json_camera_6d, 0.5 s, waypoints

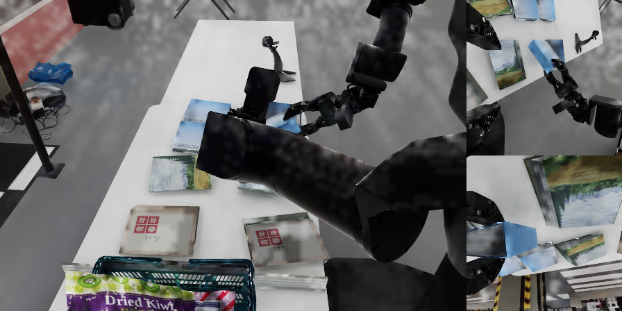R 178 -98 1153, -81 29 50, -49 -80 -33, 40. L 85 -17 791, 35 2 94, 90 27 -35, 81. Camera 764, 0 -78 -63
{"right": {"position": [0.178, -0.098, 1.153], "rotation": [-0.307, 0.517, -0.799, -0.493, -0.805, -0.331], "gripper": 0.040}, "left": {"position": [0.085, -0.017, 0.791], "rotation": [0.259, -0.962, -0.081, 0.899, 0.271, -0.345], "gripper": 0.081}}

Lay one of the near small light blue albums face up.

{"right": {"position": [0.179, -0.067, 1.182], "rotation": [-0.307, 0.523, -0.795, -0.492, -0.802, -0.337], "gripper": 0.065}, "left": {"position": [0.085, -0.017, 0.791], "rotation": [0.259, -0.962, -0.082, 0.899, 0.271, -0.345], "gripper": 0.081}}
